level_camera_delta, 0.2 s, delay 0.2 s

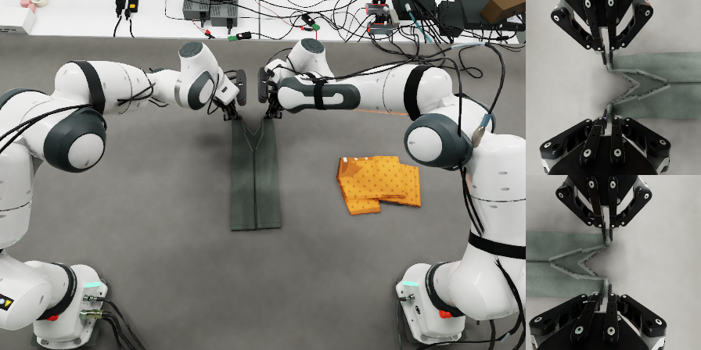R 53 997 663, -30 95 -2, -4 1 100, 12. L -75 999 656, 29 96 2, 4 0 -100, 12. Camera 1023, 3 92 39, 100 -3 0

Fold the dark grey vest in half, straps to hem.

R500500501501500499488 L500501497499500500488
